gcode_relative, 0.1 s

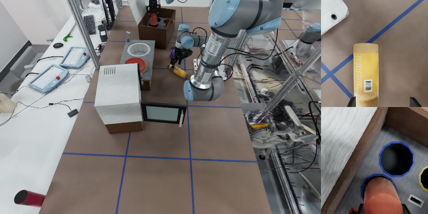R 508 -527 207, -1 0 -100, -96 -28 1, 63. L 292 59 89, 12 14 -98, 63 75 18, 87. Camera 380 1125 1014, 2 -57 -82, -100 -4 0

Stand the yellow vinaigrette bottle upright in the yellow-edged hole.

T1 G91 G1 X0.0 Y0.0 Z0.0 A0.0 B0.0 C0.0 S23.4
T2 G91 G1 X-3.0 Y0.0 Z-10.8 A-0.8 B0.6 C0.1 S87.3
